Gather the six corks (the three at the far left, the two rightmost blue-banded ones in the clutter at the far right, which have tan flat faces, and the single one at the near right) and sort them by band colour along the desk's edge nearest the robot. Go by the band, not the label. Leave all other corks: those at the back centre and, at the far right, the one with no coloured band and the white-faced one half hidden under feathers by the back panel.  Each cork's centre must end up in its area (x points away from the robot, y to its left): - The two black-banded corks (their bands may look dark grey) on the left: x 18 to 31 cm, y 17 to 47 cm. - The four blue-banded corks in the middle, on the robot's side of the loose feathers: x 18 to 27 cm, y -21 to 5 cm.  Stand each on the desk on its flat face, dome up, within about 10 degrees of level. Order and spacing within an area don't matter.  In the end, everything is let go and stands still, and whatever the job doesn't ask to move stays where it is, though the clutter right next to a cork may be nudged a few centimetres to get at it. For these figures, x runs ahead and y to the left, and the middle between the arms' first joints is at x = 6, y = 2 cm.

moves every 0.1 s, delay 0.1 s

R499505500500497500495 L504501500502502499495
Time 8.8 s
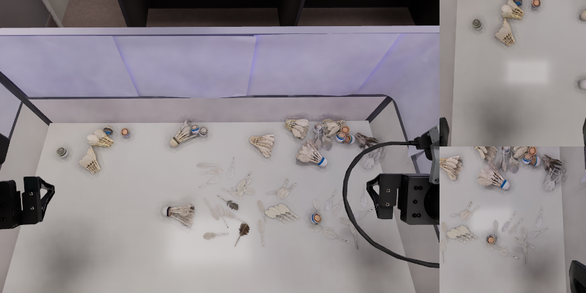C565 R577614286498587549600501501098 L419613282497587549600501504098

R499511500499495500495 L507502501503504498495
R497524499498488501490 L516505502507509495490
R496531498498482501490 L525504503512514493490
R493536498499477502490 L533503504515519491490
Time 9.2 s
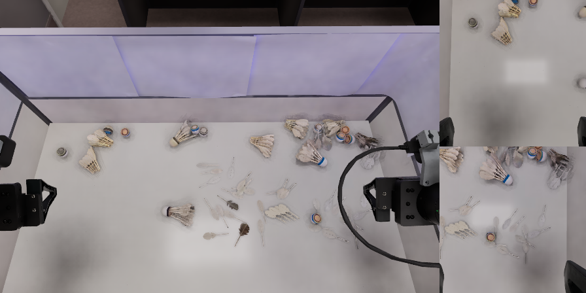C565 R577622285495589545600501509086 L421617281501586550600499499086

R490536501500473503490 L537500508518521489490
R490523503502479503490 L529495511515516491490
R490523504502478503490 L531495512516516491490
R489526503503476503490 L534495512517518491490
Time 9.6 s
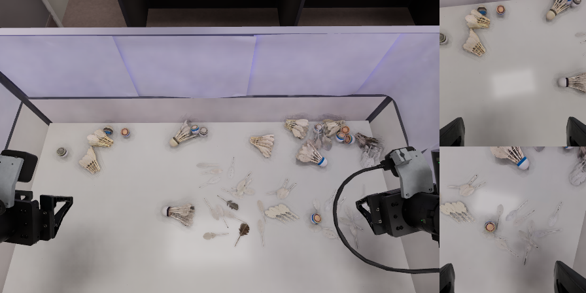C565 R576633285485591539596504529071 L429620282517580558598492483071

R492523501502480502490 L528496508515515492490
R491526500501479503490 L529494508516516491490
R490528502501477503490 L533492510518518490490
R492524501500481503490 L528493508515515492491
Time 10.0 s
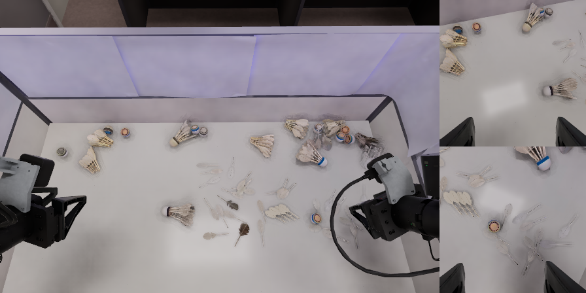C565 R574644284475591534587506549054 L437624283532571563593487466054

R491529500499479503494 L531493507516517491495
R490533501499476503500 L534491508518518489500
R491528499499481503500 L528491505516516491500
R491532498498479503500 L531490506517517490500
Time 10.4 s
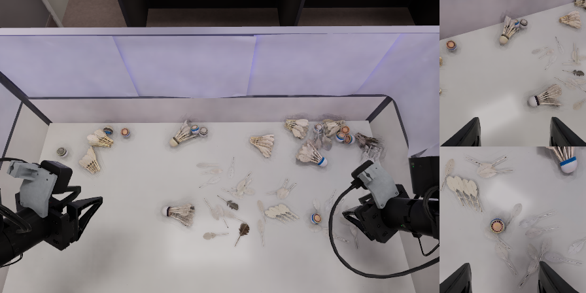C565 R573654284469591526578508563050 L443628284544564563588485454051

R490533499499477503500 L534488507519519489500
R492527499499482503500 L529489505517516491500
R491530498498483503500 L532489504518517490500
R490530499499485503500 L535486505520519488500
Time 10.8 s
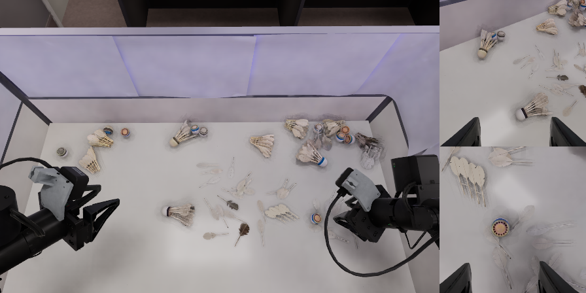C565 R571663285464591520565509575050 L450630285557554562580484441051

R490528499499488503500 L539491504521522487500
R491524498499492503500 L541492504522523487500
R493511499500495503500 L543490504523524487500
R494504499500497503500 L543488503524525486500
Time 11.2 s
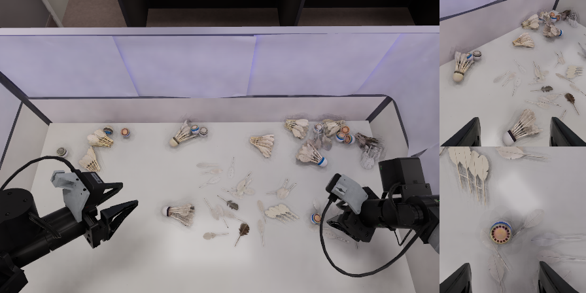C565 R570670285462591517559509580050 L461635287574539555564486424051

R494502497499498503500 L543485502525525485500
R495503495498499502500 L542485500526525485500
R495503494497499502500 L531481498522519488500
R495503493496499502500 L527480497521517488500
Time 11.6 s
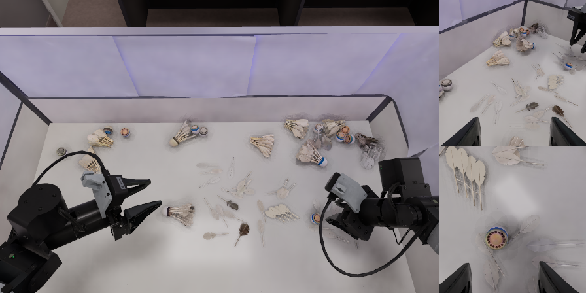C565 R570670286462591519558508581050 L471638289586526544548490413051

R495503493496499502500 L524480496520515489500
R496503493496499502500 L524487496517515490500
R496503493496499502500 L521492496514512493500
R496503493496499502500 L518490496512509494500
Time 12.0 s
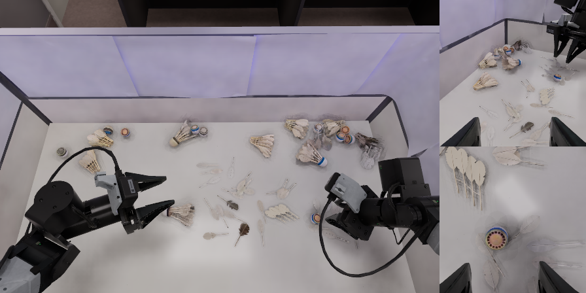C565 R570670286462591519558508581050 L477638290592514536537497407051

R496503493496499502500 L515488496511507495500
R496503493496499502500 L513488497509506495500
R496502493497499502500 L512490499508505496500
R497502493497499502500 L512490500507504496500
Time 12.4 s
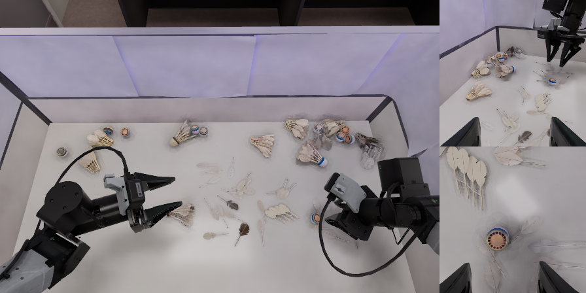C565 R570670286461590518558509581050 L481638289594510532532500405051

R498501494 L513490501506503497500
R498501494 L510488501506502497500
R499502495 L507486502506502497500
R499502495 L504487502505501497500
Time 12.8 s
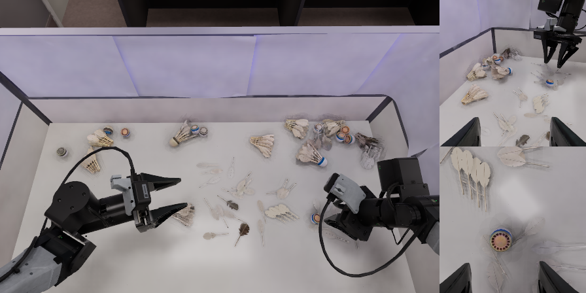C565 R569670286460590517558510581050 L483638289595510531531501405051

R499502495 L503488503505501497500
R499502495 L503489502505501498500
R499502495 L503490502504501498500
R500502495 L503490502504501498500
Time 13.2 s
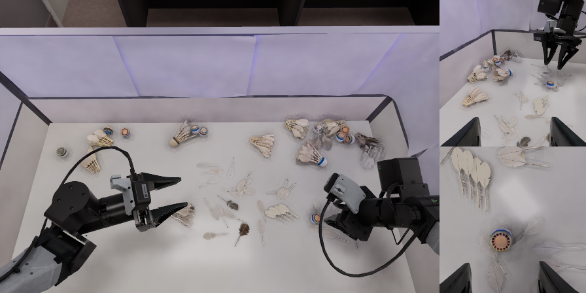C565 R569671285460590517558511581050 L483638289595509531531502405051

R500501496 L503490502504501498500
R500500497 L503490502504501498500
L503490502504501498500
L503490502504501498500
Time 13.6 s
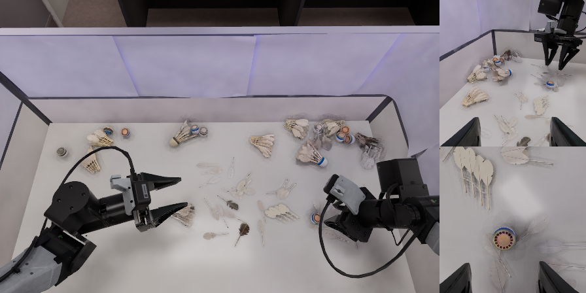C565 R569671285460590516558511581050 L483638289595509531531502405051

L503491501504501498500
L502495500503501499500
L501498499
hold
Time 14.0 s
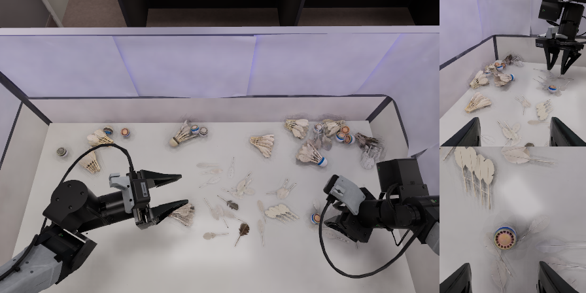C565 R569671284460590515557512581050 L484636290595507531531504405051

hold
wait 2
R501500499
R501499497501500499500
R502500494501501499500
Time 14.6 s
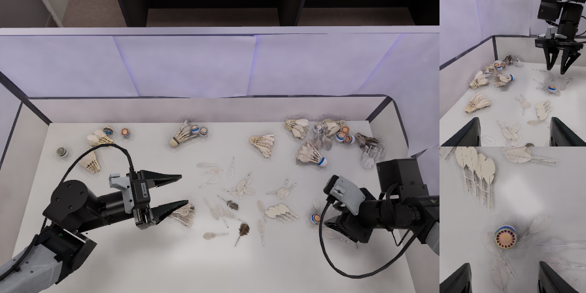C565 R569671284460590515557512581050 L484635290595506530530505405051

R502500492502501498500
R502498494503501498500
R502498497504502498500
R503499498504502498500
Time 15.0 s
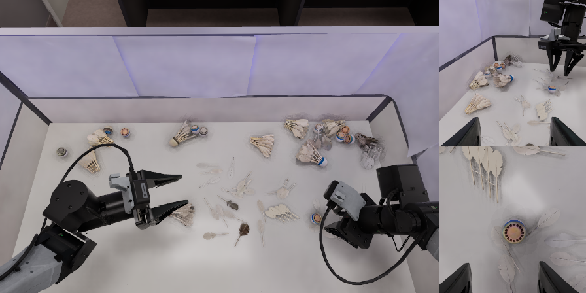C565 R569672280460590514557512581050 L484635290595506530530505405051

R503500500503502498500
R503498503503502498500
R503497506504502498500
R503497505504502497500
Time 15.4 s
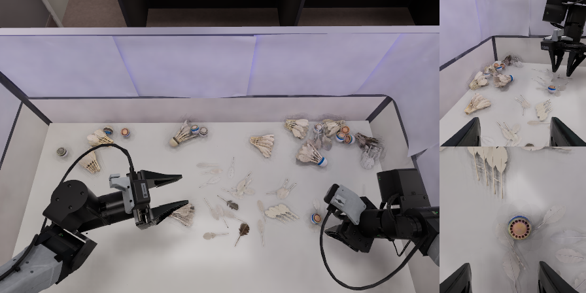C565 R569672279460590514557512581050 L484635290595506530530505405051

R503497505504502498500
R503497505503502498500
R503498505503502498500
R503498505503502498500
R504498505503502498500
R504498505503502498500
R503498505503502498500
R503498506503502498500
R504498506503502498500
R504498505503502498500
R503498505503502498500
R503498505503502498500
R504498505503502498500
R504498505503502498500
R503498505503502498500
R503498505503502498500
R504498505503502498500
R504498505503502498500
R503498505503502498500
R503498506503502498500
R504498505503502498500
R504498505503502498500
R503498505503502498500
R504498505503502498500
R504498505503502498500
R503498505503502498500
R503498505503502498500
R504498506503502498500
R503498505503502498500
R503498505503502498500
R504498505503502498500
R504498505503502498500
R503498505503502498500
R503497506503502498500
R504498505503502498500
R504498505503502498500
R503498505503502498500
R503498505503502498500
R504498505503502498500
R504498506503502498500
R503497505503502498500
R503498505503502498500
R504498505503502498500
R503498506503502498500
R503497505503502498500
R503498505503502498500
R504498505503502498500
R504498505503502498500
R503498505503502498500
R503498505503502498500
R503497505503502498500
R504498505503502498500
R504498505503502498500
R503498505503502498500
R503497505503502498500
R504498505503502498500
R504498506503502498500
R503498505503502498500
R503498505503502498500
R503498505503502498500
R504498505503502498500
R504498506503502498500
R503498505503502498500
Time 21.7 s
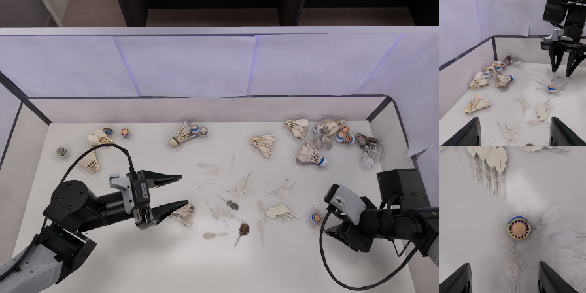C565 R569672280460591515557512581050 L484635290595506530530505405051

R503498504503502498500
R503498504503502498500
R503498504502501498500
R502498504
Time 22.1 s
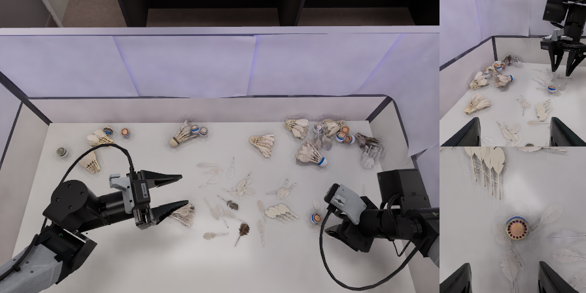C565 R569672280461591516558511581050 L484635290595506530530505405051

R502498504
R502498504
R502498504
R502498504
R502498503
R501498503
R501497503
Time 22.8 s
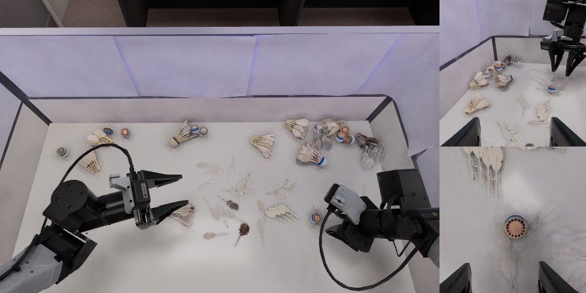C565 R570672280462591516558510581050 L484635290595506530530505405051

R500497503
R500497503
R499501504
R498506505
R495517506501501501500
R494528505
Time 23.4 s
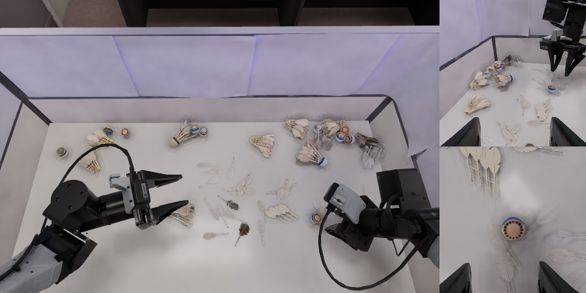C565 R569673281462591518558508581050 L484635290595506530530505405051

R495527503
R494524505
R494518508
R494519506
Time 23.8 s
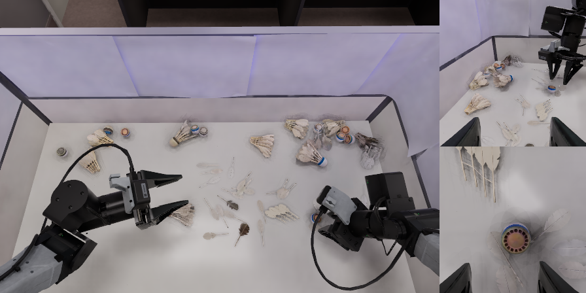C565 R567680282461591517558510581050 L484635290595506530530505405051

R496517504
R497515503
R498513504
R498513502
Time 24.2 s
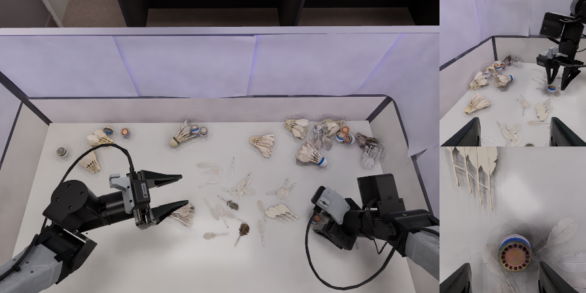C565 R566684282461591517558509581050 L484635290595506530530505405051

R498514501
R498511500
R498511500
R498510500
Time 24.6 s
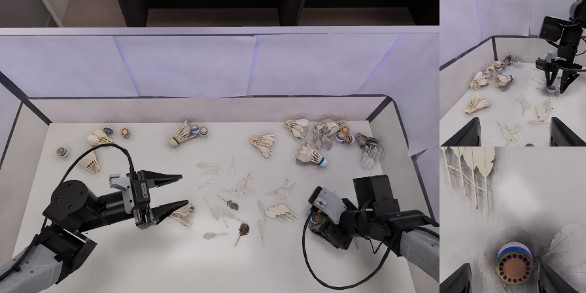C565 R565686283461590518558509581050 L484635290595506530530505405051

R499510500
R500508499
R501506499
R501506498
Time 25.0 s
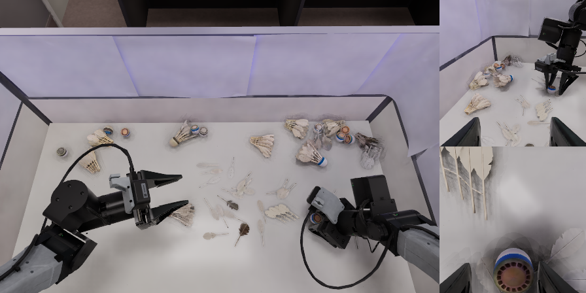C565 R565687284461590518558509581050 L484635290595506530530505405051

R501506498
R501506497
R501506497
R501506497
R501506497
R501506497
R501506497
R501505497
R501503498
R501502498
